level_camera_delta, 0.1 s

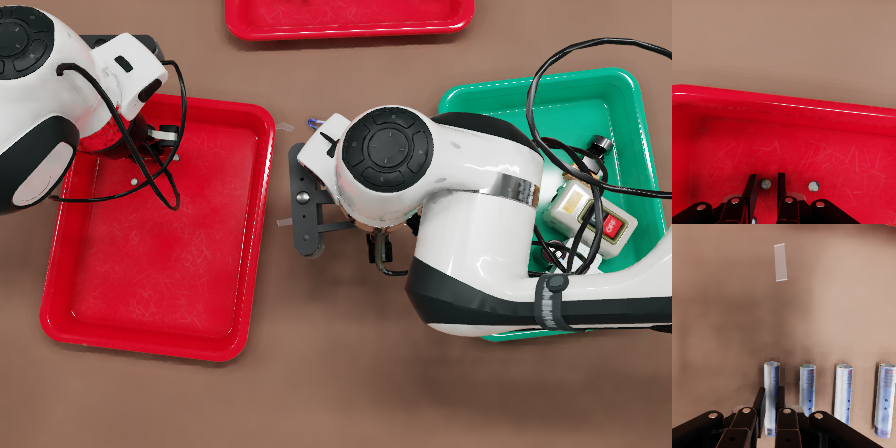R 32 847 126, 0 100 0, -7 0 100, 12. L -270 847 212, 0 100 -1, 100 0 0, 21. Camera 865, -2 99 14, 100 2 0

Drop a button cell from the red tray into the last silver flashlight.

R502495498501500499488 L498498497500500500499
